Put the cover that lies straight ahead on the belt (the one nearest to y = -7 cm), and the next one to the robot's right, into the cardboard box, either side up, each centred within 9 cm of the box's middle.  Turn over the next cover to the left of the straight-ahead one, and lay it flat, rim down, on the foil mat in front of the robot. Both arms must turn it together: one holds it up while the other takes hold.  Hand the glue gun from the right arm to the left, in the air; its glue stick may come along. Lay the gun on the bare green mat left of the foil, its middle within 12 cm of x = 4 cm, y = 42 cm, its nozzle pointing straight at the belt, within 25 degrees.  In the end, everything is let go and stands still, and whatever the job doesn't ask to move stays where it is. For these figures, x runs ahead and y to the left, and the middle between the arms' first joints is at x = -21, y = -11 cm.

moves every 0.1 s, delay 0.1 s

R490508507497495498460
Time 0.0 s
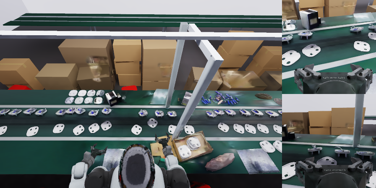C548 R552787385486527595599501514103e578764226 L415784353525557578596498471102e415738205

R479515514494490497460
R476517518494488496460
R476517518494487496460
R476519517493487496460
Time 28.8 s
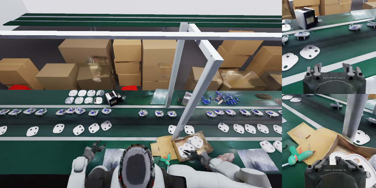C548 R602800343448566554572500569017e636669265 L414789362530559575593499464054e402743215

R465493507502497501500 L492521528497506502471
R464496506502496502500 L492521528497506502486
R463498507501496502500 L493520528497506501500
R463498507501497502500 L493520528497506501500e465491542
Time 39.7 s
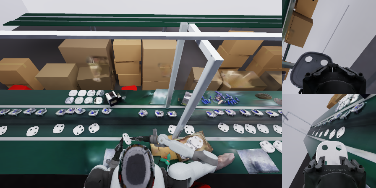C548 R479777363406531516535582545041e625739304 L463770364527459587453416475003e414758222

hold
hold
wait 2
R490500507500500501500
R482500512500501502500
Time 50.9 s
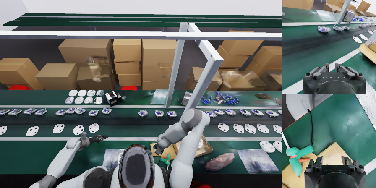C548 R542808343490599503418490556052e586651343 L424784372573552544566461436017e361714253

R536502501503491495500e504494493
R536502501503490495500e505494493
R536501501503491495500
R521501499501495497500
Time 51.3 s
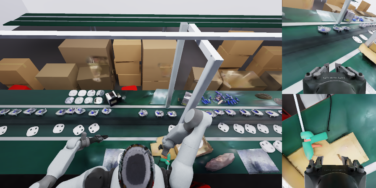C548 R557808345497600508410494542052e586648341 L424784372573552544566461436017e361714253

R518501499501496497500
R521501501502494497500
R523501500502494497500e509500495
R513501499501497498500e512501495
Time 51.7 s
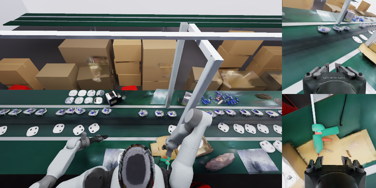C548 R565809345500599510406497534052e586646340 L424784372573552544566461436017e361714253

R509501499501499499500
R509500500501497499500
R511500499500497499500
R509500499500497499500e511502494
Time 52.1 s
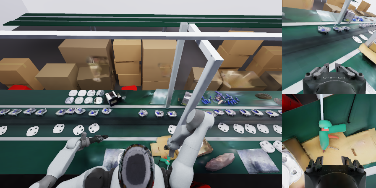C548 R570809345502599512405498530052e589647339 L424784372573552544566461436017e361714253

R509501501e514503494
R507501501501499500500
R508500501501498499500
R507500500501498499500
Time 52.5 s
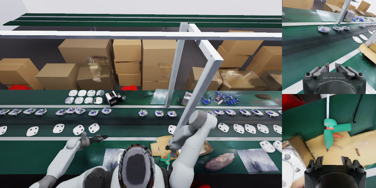C548 R573809346503599512404499527052e592647337 L424784372573552544566461436017e361714253

R504500500e510503495
Re510503496
R498500499
hold
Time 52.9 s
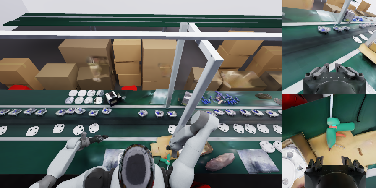C548 R575809346504599513403500525052e594648336 L424784372573552544566461436017e361714253

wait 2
R498508490
R496515481
R495520472499499500500
R495519472e513529511
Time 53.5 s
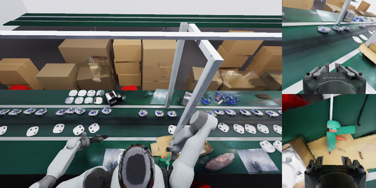C548 R574813342504599515403500525052e595652339 L424784372573552544566461436017e361714253

R497522481e516530508
R497524493
R500519501
R501513502
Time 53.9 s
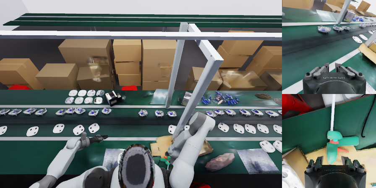C548 R573821336503599513403500524052e599663343 L424784372573552544566461436017e361714253

R501508501e513511496
R501505501e515509493
R500503500500500501460
R500502501500499500460
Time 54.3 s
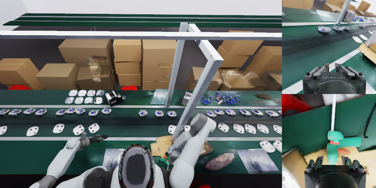C548 R573824337503599514403500524048e602667343 L424784372573552544566461436017e361714253

R501501501500500500460
R501501500500500500469
R501501500500500500469
R501501500500500500469
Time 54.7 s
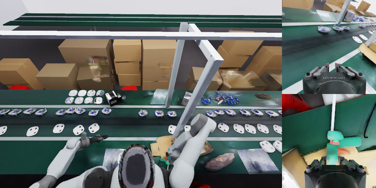C548 R573824337503599514403500523032e602666342 L424784372573552544566461436017e361714253

R500489500
R499477501
R490464502
R483459503e504465474
R486474503e505480482
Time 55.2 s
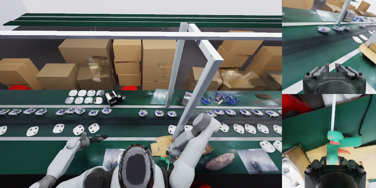C548 R571814337504599513403500524032e602658338 L424784372573552544566461436017e361714253

R492491502
R499499498
R499499498
hold
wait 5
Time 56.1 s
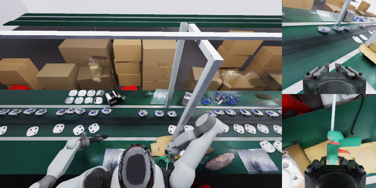C548 R568810338503599514403500523032e603654335 L424784372573552544566461436017e361714253

R487499507500498499490 L508502497501503502529
R474499514500495499490 L515504495501505505529
R465499520501492500490 L520506493501506506520
R467499519500493499490 L521506492500507506505
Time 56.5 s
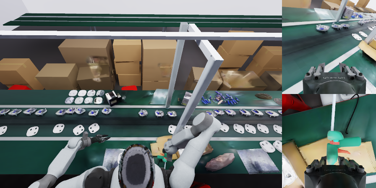C548 R562809340503599513402501520032e599655338 L427785371572555542565465433043e361713255

R467499519500493499490 L520506492500507506500
R466499521501493499490 L520505493501507506500
R466499520501493499490 L520506492501506506500
R466499519501493500490 L520506492501506506500
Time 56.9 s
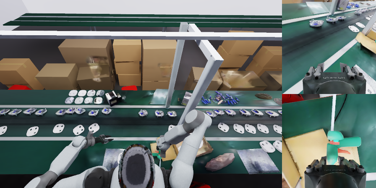C548 R549809347504599513401503511032e590656345 L435787369571561536562472427046e359710259

R466499519501493500490 L520505491500507506500e495487517
R466499519500493499490 L520505492500507507500e495485519
R466498520500493499490e487513512 L519505493501507507500
R466498521501494499490e492516511 L520505492501507506500
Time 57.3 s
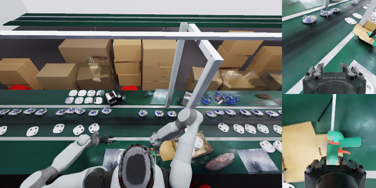C548 R536808353504599513400504501032e580658350 L442789367567567530557479421046e357705266

R464499520501494500490 L519506491500506506500
R464499519501494500490 L519506491500506506500
R465499520501494500490e489517511 L520505492501507506500
R465499519501493500490e494522511 L519506492501507506500
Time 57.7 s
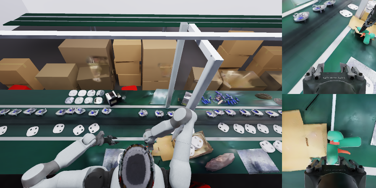C548 R523807360505599514400506492032e574662354 L450791365563573526552485416046e357700275

R464499519500494500490 L519506491500506506500
R464498519500494500490 L519506490500506506500
R465498520501494500490e489523510 L519506490500507506500
R466499519501494499490e494529510 L519507491500507506500
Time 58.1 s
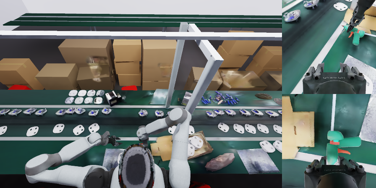C548 R510806367505599515402507483032e569668357 L457793363559578521545490411046e357694287

R476500511 L511504494500504504500
R478499511501497501490 L509503494500503503500
R479499512500496500490e496521506 L510504495501504504500
R478499512500496500490e499526506 L512503495501504504500
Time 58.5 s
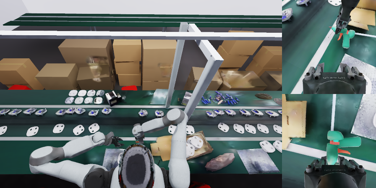C548 R501806372505599515403508477032e567675360 L462795361555582518540494409046e359689296

R486500507 L507501496500502502500
R488500507501499500490 L505501496500502502500
R488500507e499519503 L505502497500502502500e507489516
R487499506500498500490e503524503 L507502497500502502500e508487517
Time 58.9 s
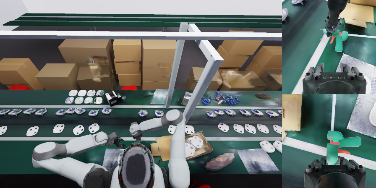C548 R496806375505599516404509474032e566682362 L465796360553583517537496407046e361686302

R489500504 L504502498
R491500505500499501490 L503501497500502501500
R492500504e501515501 L503501497
R492500504e503519501 L504501498500501501500
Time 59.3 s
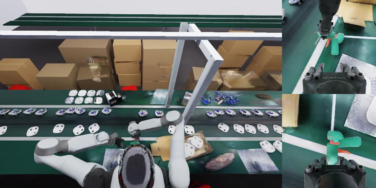C548 R492806376505599515404509472032e567687362 L467797359551584516535497406046e363683307

R492500503500499501490 L504501498500501502500e507490512
R493500504 L503501498e507489512
R495500503 L502500498
R496500502e500508500
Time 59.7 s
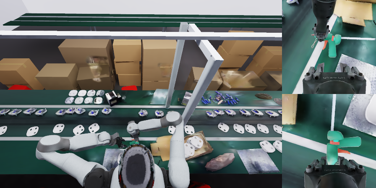C548 R490806377504599515405508471032e567692363 L468797359550585516534497406046e365680311

R497500501e501508500
hold
R499500502
R499499502
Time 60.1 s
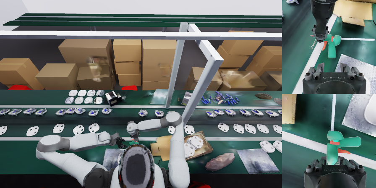C548 R490806377504599515405508470032e567693363 L468797359550585515534497406046e366680312

hold
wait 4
L510504504501501500500
L518507508
L519507508
